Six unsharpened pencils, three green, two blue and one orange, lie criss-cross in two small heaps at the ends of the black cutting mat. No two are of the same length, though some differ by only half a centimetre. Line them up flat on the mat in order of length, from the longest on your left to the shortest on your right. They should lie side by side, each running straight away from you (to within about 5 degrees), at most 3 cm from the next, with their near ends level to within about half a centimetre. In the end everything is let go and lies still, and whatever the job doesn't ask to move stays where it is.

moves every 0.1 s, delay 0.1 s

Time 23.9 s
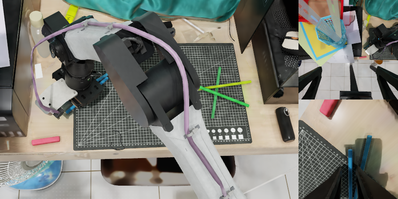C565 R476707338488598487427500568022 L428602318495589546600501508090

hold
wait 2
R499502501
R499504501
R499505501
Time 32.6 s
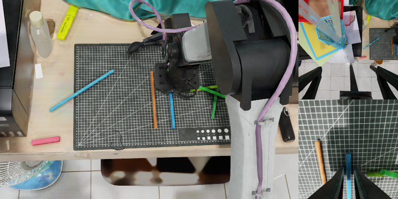C565 R535709353500599514600499506016 L428602318495589546600501508090

R484463507502509500500
R469463508503517500500
R449472508502529500511
R432479507502537500511
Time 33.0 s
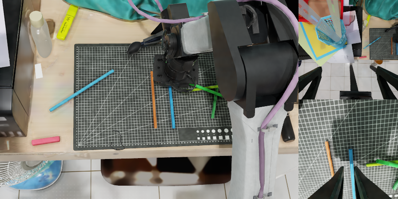C565 R525701355502599516599499490024 L428602318495589546600501508090

R427487507501544500513
R431498504499549499508
R439512497496552498500
R445519491495553497500
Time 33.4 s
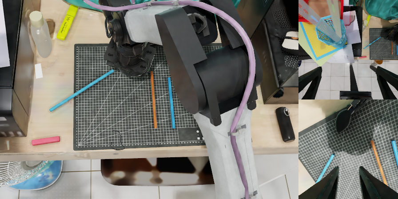C565 R501697360505598518590504456034 L428602318495589546600501508090

R459523489495545497500
R471526489496536496500
R491524489496524496500
R502523491497514495500
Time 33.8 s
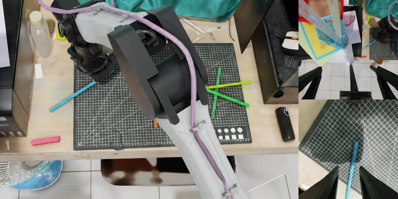C565 R486705359509599512569502427034 L428602318495589546600501508090

R507517493498508495500
R505514497499504496500
R503511499500502497500
R502509499
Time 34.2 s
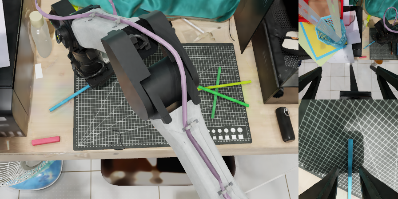C565 R487709357512599509564499423034 L428602318495589546600501508090

R502506500
R502506500
R502506500
R501506500
R501506500
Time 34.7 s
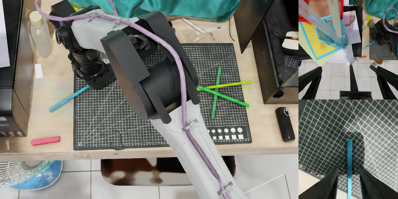C565 R488709357512599509563499423034 L428602318495589546600501508090

R501505500
R501502501
hold
hold
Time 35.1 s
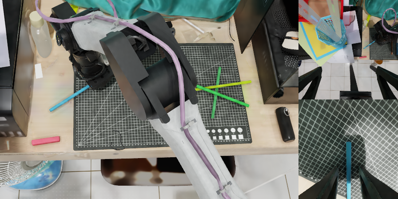C565 R488710358514599510563499422034 L428602318495589546600501508090

hold
hold
hold
R501500499499500500466
R501500499499500500466
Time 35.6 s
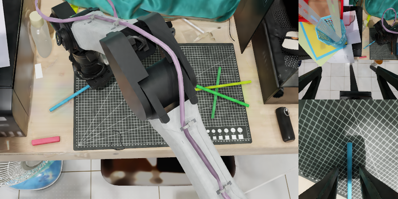C565 R488710358514599510563499422010 L428602318495589546600501508090

R500499499499500500486
R500500498499500500495
R500500498499500500495
R500500499500500500495
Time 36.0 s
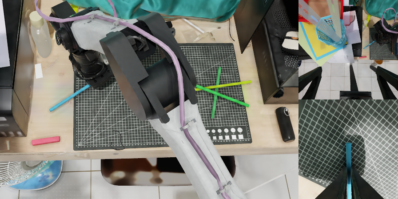C565 R488710358514599509563498422006 L428602318495589546600501508090

R500494499
R500488499
R502477500500494500495
R504466501500488501495
R511461504501475501495
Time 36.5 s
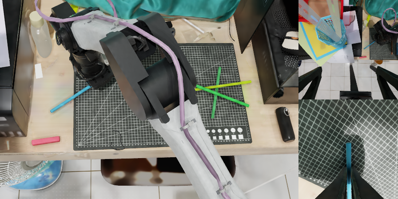C565 R490709355516598507567495426006 L428602318495589546600501508090

R515456509502465502495
R521463516503458504495
R523473521504454505495
R523486520504452505495
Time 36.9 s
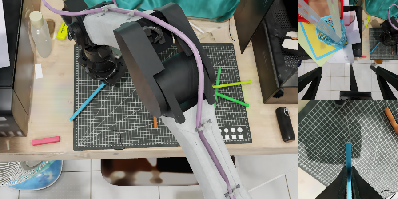C565 R500703356513599509588493454006 L428602318495589546600501508090

R520494518504450505495
R511500518505453506495
R504503518506457506495
R495501518507469506495
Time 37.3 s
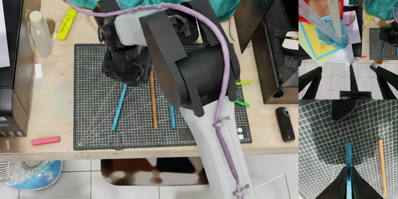C565 R508708358507599511599494491006 L428602318495589546600501508090

R490502516507479506495
R489503512505488505495
R492506507504492504495
R494507503502495503495
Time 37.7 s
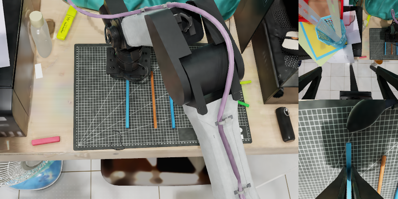C565 R506708361503599515600496503006 L428602318495589546600501508090

R495507502502496503495
R495504502501497503495
R495503502501497503495
R496502501501498503495
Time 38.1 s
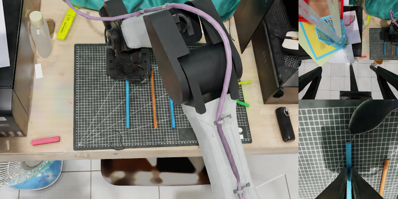C565 R506710361503599515600496504006 L428602318495589546600501508090

R495501502501498503495
R495500502502498503495
R495500502501498503495
R496501501501498503495
